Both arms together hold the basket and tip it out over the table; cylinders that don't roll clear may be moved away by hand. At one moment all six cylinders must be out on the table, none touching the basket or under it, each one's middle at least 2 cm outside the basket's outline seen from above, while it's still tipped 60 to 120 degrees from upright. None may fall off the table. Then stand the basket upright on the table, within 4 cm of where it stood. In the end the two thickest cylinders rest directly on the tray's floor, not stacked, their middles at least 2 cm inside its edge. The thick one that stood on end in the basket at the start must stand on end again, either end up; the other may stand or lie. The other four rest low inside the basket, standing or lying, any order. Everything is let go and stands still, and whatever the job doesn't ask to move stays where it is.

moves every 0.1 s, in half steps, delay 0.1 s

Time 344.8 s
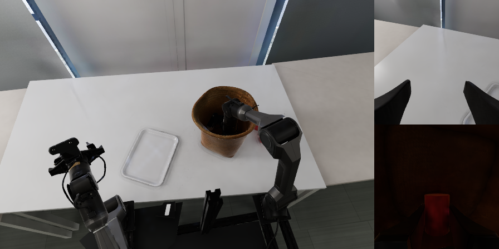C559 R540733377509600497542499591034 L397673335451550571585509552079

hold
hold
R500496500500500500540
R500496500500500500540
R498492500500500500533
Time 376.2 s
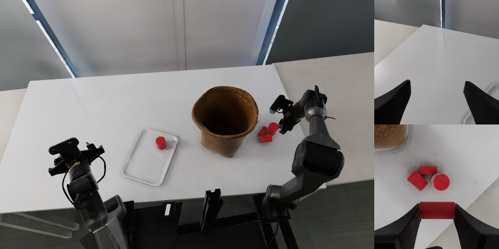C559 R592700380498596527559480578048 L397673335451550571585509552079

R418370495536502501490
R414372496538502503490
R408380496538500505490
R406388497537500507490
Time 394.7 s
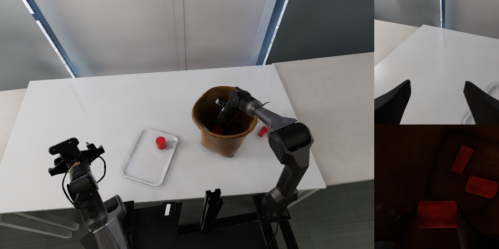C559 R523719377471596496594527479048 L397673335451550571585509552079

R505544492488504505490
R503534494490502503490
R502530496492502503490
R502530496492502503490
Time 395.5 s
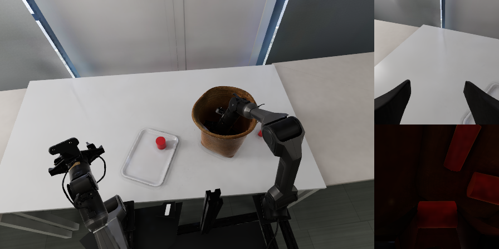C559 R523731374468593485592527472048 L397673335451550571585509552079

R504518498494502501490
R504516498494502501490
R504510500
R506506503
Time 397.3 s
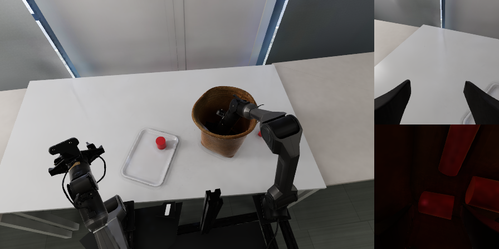C559 R523734373467593483591527470072 L397673335451550571585509552079

R508470505512486495500
R509442515525478492500
R508418521535470491500
R502396524541468492500
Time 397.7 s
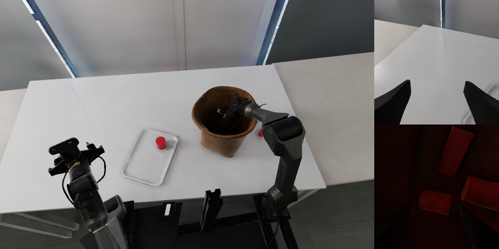C559 R525728376470595489594527479072 L397673335451550571585509552079

R498388524543468492500
R496382524543470494500
R496380524545470496500
R500376524544472498500
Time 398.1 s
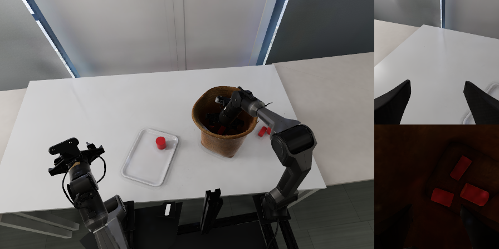C559 R525711380473596506596527500072 L397673335451550571585509552079

R506374525546472498500
R518372528546474498500
R529372531547474496500
R549374537547476494500
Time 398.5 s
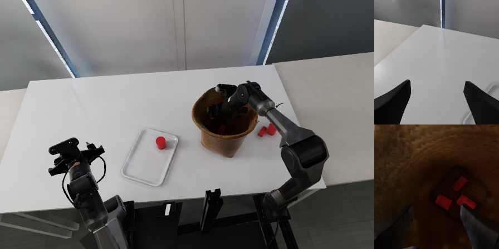C559 R526692384470592524595525520072 L397673335451550571585509552079

R568378542547480490500
R590390544545482486500
R602400543544484484500
R601424537536486481500
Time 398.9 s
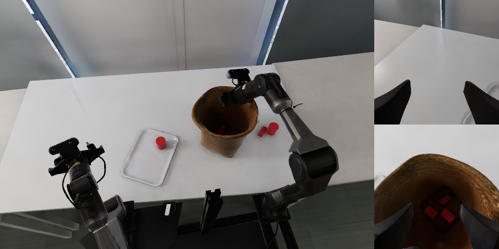C559 R537677391471587540593516533072 L397673335451550571585509552079

R592444530530488481500
R582454526524488484500
R553466517517492490500
R555476517515492489500
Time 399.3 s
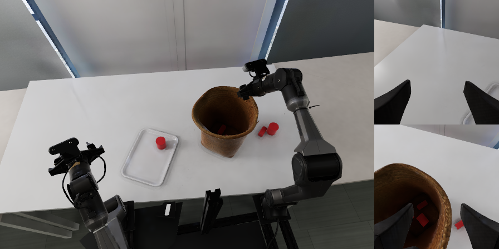C559 R553670397476583550591502541072 L397673335451550571585509552079

R563488518513490487500
R578494521514488483500
R555496517509490487500
R551516517505490488500
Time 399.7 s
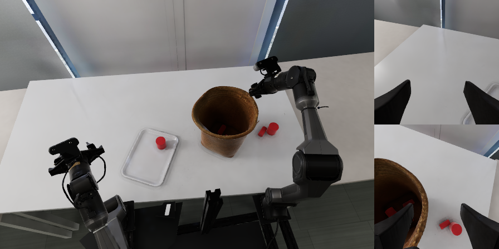C559 R564669399479582553589494545072 L397673335451550571585509552079

R553532517501488488500
R565544518499486486500
R565556514497486488500
R559564511495484489500
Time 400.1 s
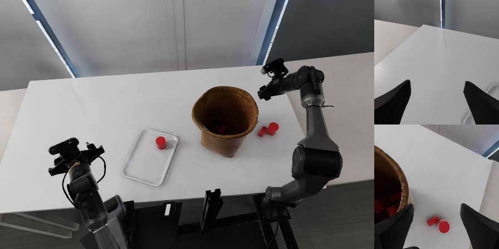C559 R573675401480584551585489551072 L397673335451550571585509552079

R555568509493484491500
R535546507497488494500
R532550503496488496500
R532558499494486495500
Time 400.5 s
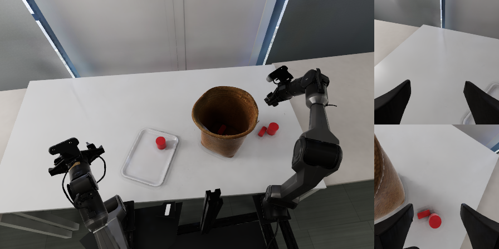C559 R581685401479587545580488559072 L397673335451550571585509552079

R539572495492484495500
R528554499494488497500
R525554494494488499500
R525560490494488499500
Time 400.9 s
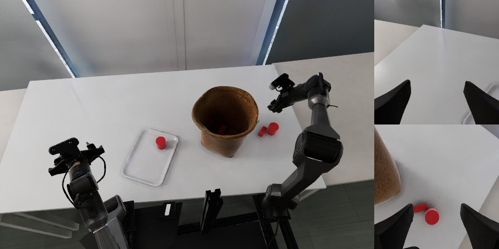C559 R587696399477589538575491566072 L397673335451550571585509552079

R529574487490484499500
R523556490494488499500
R521556488494488499500
R522562482494486499500
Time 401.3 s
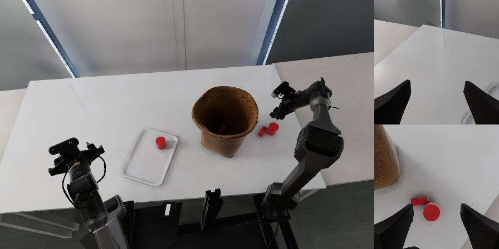C559 R590705397474591532570495572072 L397673335451550571585509552079

R522570480492486501500
R518556484494488501500
R513548485496490502500
R511540487496492500500
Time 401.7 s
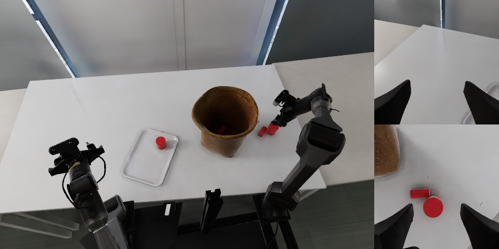C559 R593715393470592526564499577072 L397673335451550571585509552079

R511538487496492500500
R509534487496494500500
R509528489498494500500
R507524491
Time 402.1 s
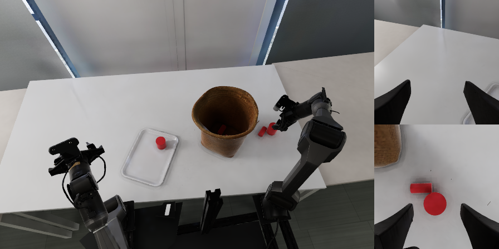C559 R595721390469592522560501580072 L397673335451550571585509552079

R507520493498496500500
R505518494
R505518494498498502500
R505518492498496500500
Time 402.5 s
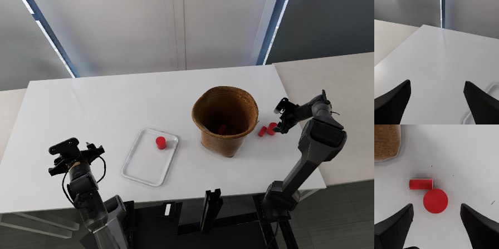C559 R596724390468592521558502581072 L397673335451550571585509552079

R503514494
R500508498
R500506500
R500504500
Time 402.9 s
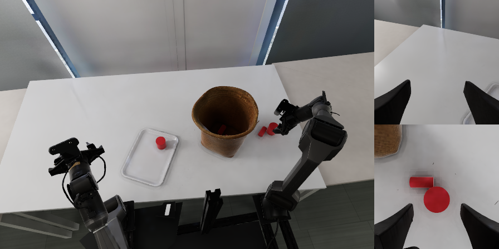C559 R596725389468593520557502582072 L397673335451550571585509552079

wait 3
R494522501
R489538505
R487544507
R489530509
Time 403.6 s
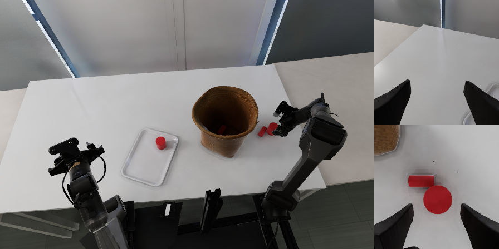C559 R596730389468593520558503581072 L397673335451550571585509552079

R487522509
R485520509
R487520509
R487520507
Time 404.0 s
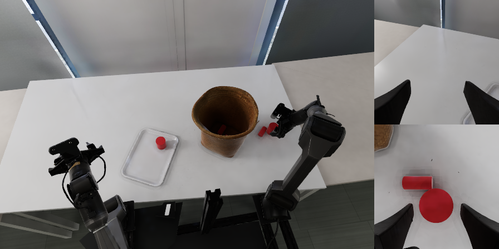C559 R595734390469593520558502581072 L397673335451550571585509552079

R487518507
R487516507
R487516507
R489512505
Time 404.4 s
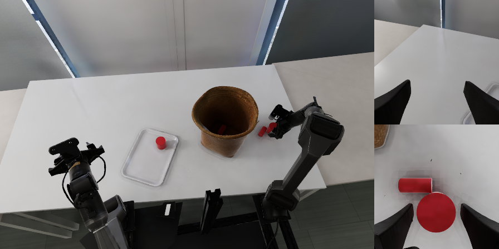C559 R594737391469593520558502581072 L397673335451550571585509552079

R491506505
R492502503
R494500503
R494500501
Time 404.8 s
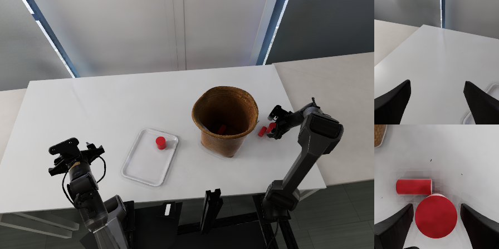C559 R594738391469593520558502581072 L397673335451550571585509552079

R494500501
R494498501
R496498502
hold
hold
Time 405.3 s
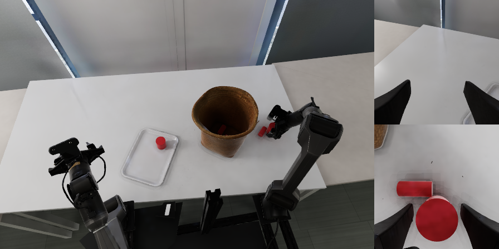C559 R593738391468593520558502582072 L397673335451550571585509552079

hold
R500500500500502502460
R500500500500502502460
R500500500500502500460
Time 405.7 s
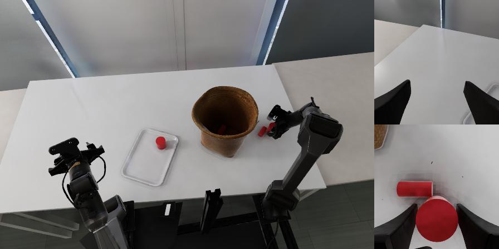C559 R593738391468593520558502582052 L397673335451550571585509552079

R500500498500500500460
R500500498500500500460
R500500500500500500460
hold
